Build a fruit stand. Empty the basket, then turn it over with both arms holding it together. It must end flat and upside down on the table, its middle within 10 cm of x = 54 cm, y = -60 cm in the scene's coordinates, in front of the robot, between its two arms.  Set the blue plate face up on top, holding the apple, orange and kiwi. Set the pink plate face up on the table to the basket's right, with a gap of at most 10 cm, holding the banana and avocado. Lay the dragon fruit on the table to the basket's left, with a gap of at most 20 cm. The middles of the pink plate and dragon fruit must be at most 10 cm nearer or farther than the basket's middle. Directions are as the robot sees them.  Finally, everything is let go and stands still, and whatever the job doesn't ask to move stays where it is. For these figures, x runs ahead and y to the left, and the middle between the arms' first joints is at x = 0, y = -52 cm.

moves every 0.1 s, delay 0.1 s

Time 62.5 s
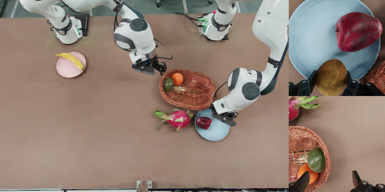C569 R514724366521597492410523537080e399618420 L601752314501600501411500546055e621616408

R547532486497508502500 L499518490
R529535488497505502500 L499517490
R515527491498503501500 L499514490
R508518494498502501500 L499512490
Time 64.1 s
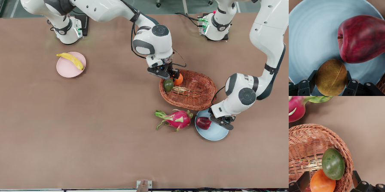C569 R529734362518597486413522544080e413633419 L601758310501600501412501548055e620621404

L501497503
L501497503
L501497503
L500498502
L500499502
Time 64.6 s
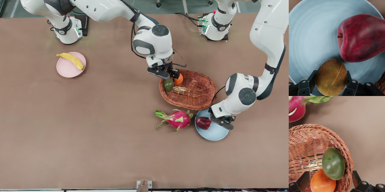C569 R529734362518597486413522544080e413633419 L601758311501600501412501548055e620621404

L500500502
L500500502
L500501502
hold
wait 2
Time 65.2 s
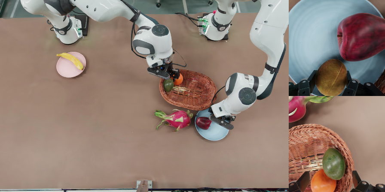C569 R529734362518597486413523544080e413633419 L601758311501600501412501548055e620621404

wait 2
R499500502
R504512498502497505493 L500500499500500501517
R509524495503495511493 L500500499500500501517
R514534492503493514494 L500500499500500501517
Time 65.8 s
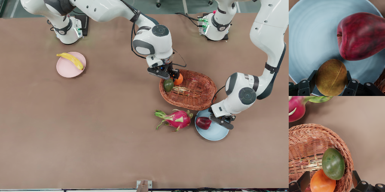C569 R529735362516598487413521544076e414635418 L601757311501600501412501548058e620621404

R522538488502493513500 L499500499500500501510
R524538489501494509500 L499484500
R521534489500496506500 L498468500
R516526490499497504500 L498441500
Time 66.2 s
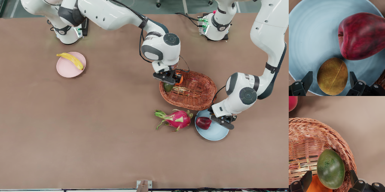C569 R532744361506599491409509540073e421649417 L602756311501600501412501548071e621619405

R510523493498497503500 L497418503
R505521496498498503500 L497417504
R502518498499498504500 L497425504
R500511499499497504500 L496454504
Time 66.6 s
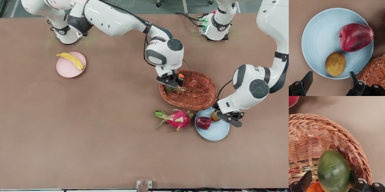C569 R536750359506599491409509540073e425660418 L602738310502600500412501548071e621613412

R500505499499497503500 L496481502
R499502500499497503500 L495500501
R499500501498497503500 L495508500502499502500
R499499501498497503500 L495508500502499502500
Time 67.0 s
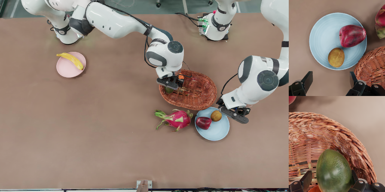C569 R536753359506599491409509540073e426664418 L602725311503600499412503548071e620607419

R499499501498497503500 L494507498
R499499501499498503500 L495505497
L496503496
L498501495
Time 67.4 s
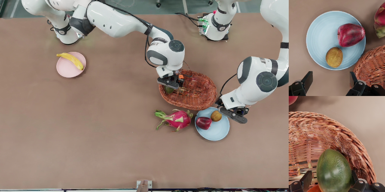C569 R535753359503599490408507538073e427665419 L601727312501600501412501548071e621608418

L499499495
L500498497
hold
hold
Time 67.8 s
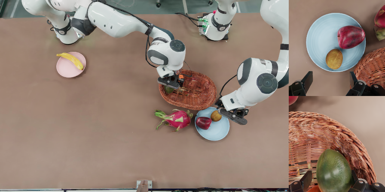C569 R536753359503599489408507538073e427667419 L601727311501600501412500547071e621609417

R500499502
R500499502
R500499502
hold
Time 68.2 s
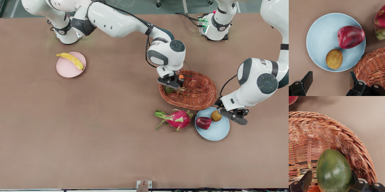C569 R536753359503599489408507538073e427667419 L601727311501600501412500547071e621609417

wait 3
R498499499
R496499498
R496499498500500500460
R496499498500500500460
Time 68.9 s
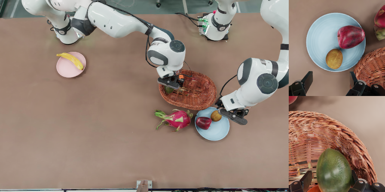C569 R536753359503599490408507538073e427667419 L601727311501600501412500547071e621609417

R496499499500500500460
R497499500500500500460
R497499501500500500460
R497499501500500500460
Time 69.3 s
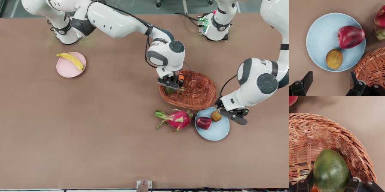C569 R535753358503599490408507538059e427666419 L601727311501600501412500547071e621609417

R497499501
R498499501
hold
hold
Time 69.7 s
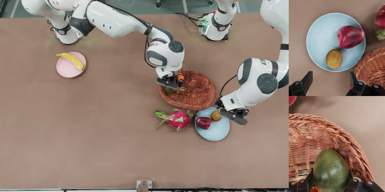C569 R534753358503599490408507538059e426664418 L601727311501600501412500547071e621609417

R502499500
hold
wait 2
R501487500500503499490 L491500510500497500509
R501473500501507499490 L483500520500494500509
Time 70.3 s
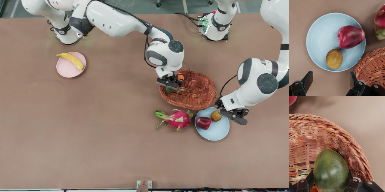C569 R534753358503599490408507538059e426664418 L601727311501600501412500547071e621609417

R495453501503514498490e493471500 L466499538500488500508
R487437502505521499490 L453498552499483499500
R466438504508529500490 L444496563498480499500
R448444507510535500490 L441495569497478499500
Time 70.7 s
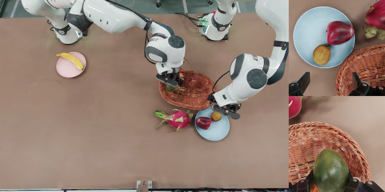C569 R535740358506599492414510551059e424656418 L591728321500600504408499538080e618606421

R428463510512541501490 L442494572497477499500
R413478513513544501490 L445495571496476499500
R404491516513545501490 L446495570496476500500
R398498520512546501490 L446496568496476500500
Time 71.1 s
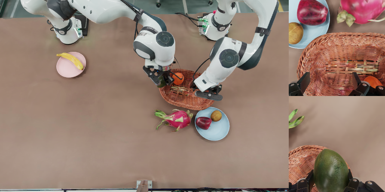C569 R519727357507600501443503582059e413636417 L571728342501600504401500517080e613600433

R396501524511544502490 L447496566497476500500
R397500526510542502490 L447496563497477500500
R400498528509538503490 L456503551497481500500
R403495529509536503490 L465509539496484501500
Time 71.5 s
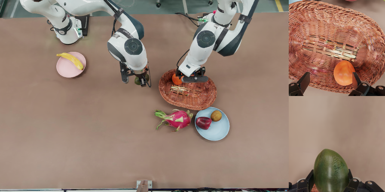C569 R490728360508599512486490598059e396616420 L554728362501600504400501495080e610597443

R407494529508533503490 L480515522497489501500
R410493529507531502490 L490519509497493501500
R412493529506528502490 L496514500497495501500
R413493529506526503490 L496510496498497501500
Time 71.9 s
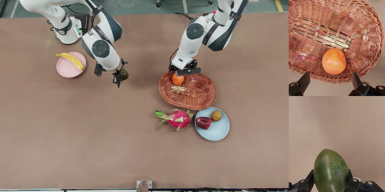C569 R460729366510598519521479595059e383604430 L548731371501600503401501485080e609596446

R415493529505523503490 L495506494498498501500
R417492529504522503490 L495504493
R418492529504520502490 L495503493497498500500
R419491529504518502490 L495503493498498500500
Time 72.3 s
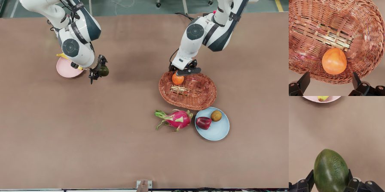C569 R431729373511596524546474585059e371597441 L548733372500600503401501484080e609597445

R419491530503516502490 L496503494
R420490531504514502490 L497503496
R420490532504513502490 L497502496
R419491531503511502490 L498500497
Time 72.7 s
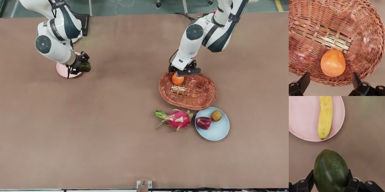C569 R405730382514595526563471572059e362594454 L547733371500600501401500483080e608597444

R419499528503509503490 L498499498
R419506527503508503490 L499498499
R432518522503507503490
R444527516503506503490
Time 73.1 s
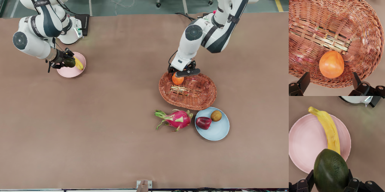C569 R383732390516595528573469561059e356593463 L546734370500600501401500483080e608597443

R463532506501504504490
R476536498501502504490 L502500501
R486535493501499504490 L502500501
R491534489502498503490 L502500501
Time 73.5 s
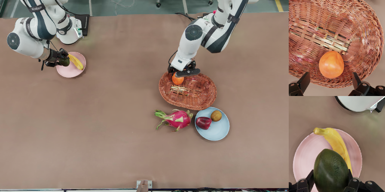C569 R369741397518594529580469551059e355593462 L546733370500600501401500483080e608597443

R494530487502498502490
R497525486
R499520485
R501516483500497500490
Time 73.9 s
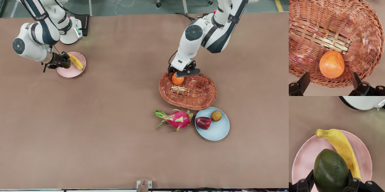C569 R367750398516594530582470549059e357593452 L547734370500600501401500483080e608597443

R502512482500497500490
R503510482500496500490
R503507482500496500490
R503505482500496500490
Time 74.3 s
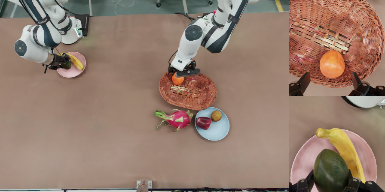C569 R366753399516594531583470548059e357594448 L547734370500600501401501483080e608597443

R503504482499496499490
R503503482499496499490
R503502482499495499490
R503502483499495500490
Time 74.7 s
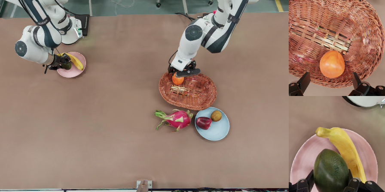C569 R366753398516594531583470547059e357594447 L547734370500600501401501483080e608597443

R503503485500496500490
R502503490
R501503495
hold
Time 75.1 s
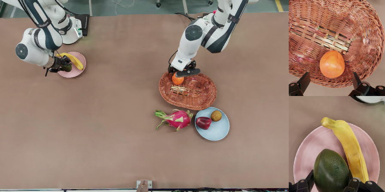C569 R367754394515594530581471551059e358595443 L547734370500600501401501483080e608597443

hold
R500497502
R500496502
R500496502
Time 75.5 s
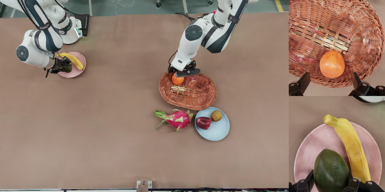C569 R367755394515594531581470551059e359595441 L547734370500600501401501483080e608597443

R500496502
R500496502
R500496502
R500496502
R500496502
R500496502
R500497503
R500498503
R500500503
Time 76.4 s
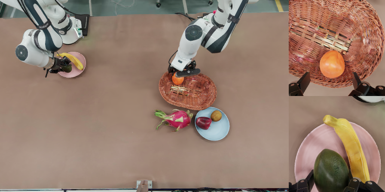C569 R367754394515594531581470551059e359595442 L547734370500600501401501483080e608597443

hold
hold
hold
hold
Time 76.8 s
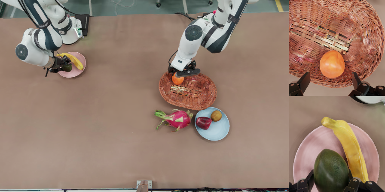C569 R367754394515594531581470551059e358595443 L547734370500600501401501483080e608597443

hold
R499501499500500500519 L500513500
R499501498500500500519 L501528500
R499501499500500500519 L500539500
R500501499500500500513 L498549500
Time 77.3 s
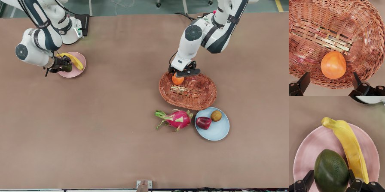C569 R367754394515594531581470551066e358595443 L548734370502600501401502484080e608597443

R498488495 L495548500
R496475491 L493543500500498503500
R495456488 L492534500500498503500
R493440486 L492526500
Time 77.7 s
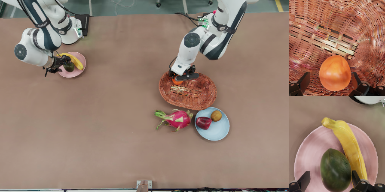C569 R367751394516594531580469551079e358595446 L549746370502600501401502484080e606600435

R499439482497497499500 L493518501
R505444479495493496500 L493512501
R519456466491485490500 L492508501
R530466454489476484500 L492507500
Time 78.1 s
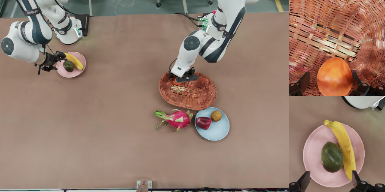C569 R368735388519594529577467555079e355593458 L549750370501600501401501483080e605602431

R535477452490476483500 L492507500
R534485455492478484500 L494507501
R522496469496485490500 L496507501
R512504480500491495500 L498505500
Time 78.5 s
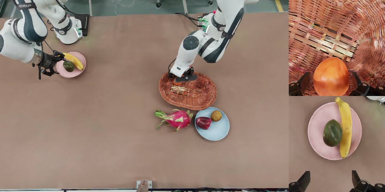C569 R378725377530593521557465574079e354593460 L547751370500600500402500483080e605603431

R505508489502496499500 L500502499
R503508492503498500500
R503507493 L500498499
R503506493 L499497499
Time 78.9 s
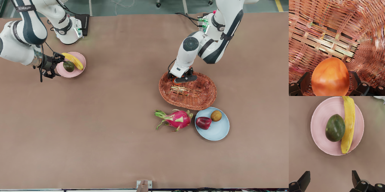C569 R379725374531593522553464577079e355593457 L547752370500600501402500482080e604603430

R503505494 L500498499
R502505495 L500498500
R501503497
hold
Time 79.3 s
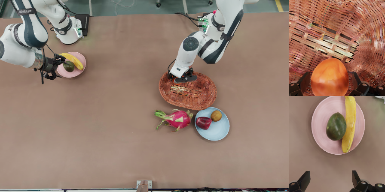C569 R380727373530592524552463577079e356593454 L547752370499600500402499482080e604603430

hold
R500498502
R500497502
R500497502
R500497502
R500497502
R500497502
R500497502
R500497502 L501499501500501499460
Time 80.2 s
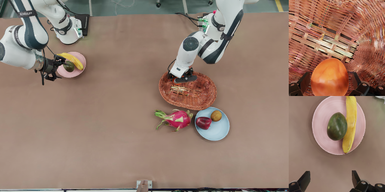C569 R380727372530592525552462577079e356593452 L547752370499600500402499482080e604603430

R500498502 L501499501500501499460
R500499503 L501499501500500500460
R500500503 L500499501500500500460
R499501503 L500499501500500500460
